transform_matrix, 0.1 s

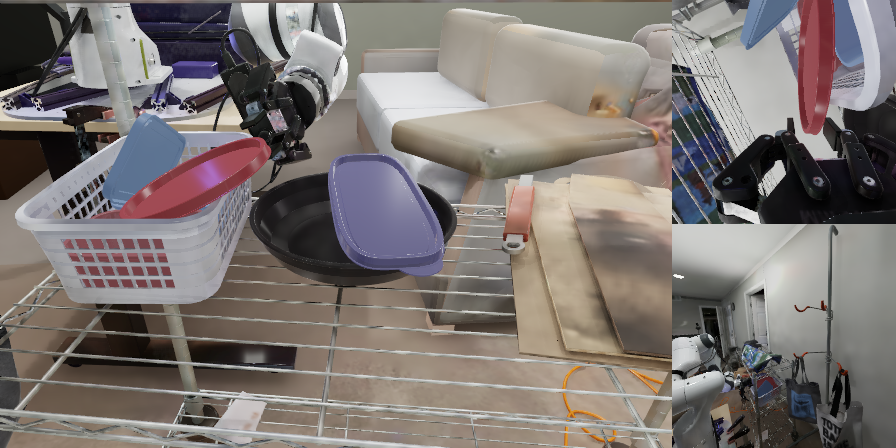R 384 -420 124, -19 -98 -7, 38 -1 -92, 37. Camera 494 -909 285, -3 87 -49, 100 4 1
matrix: -0.904 0.383 -0.190 0.384 0.202 -0.009 -0.979 -0.420 -0.377 -0.924 -0.069 0.124; gripper: 0.037

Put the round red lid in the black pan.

matrix: -0.910 0.369 -0.188 0.384 0.201 -0.002 -0.979 -0.428 -0.362 -0.930 -0.073 0.122
